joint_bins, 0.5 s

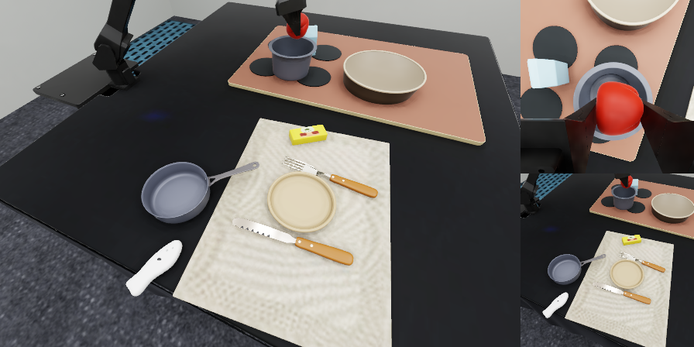R joints 27 131 131 -74 3 10, 453 216 135, 26 7 -96, 28 -96 0, 40. Camera 621 -394 374, -25 53 -81, 92 40 -2

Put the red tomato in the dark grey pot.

125 134 92 158 120 96 0
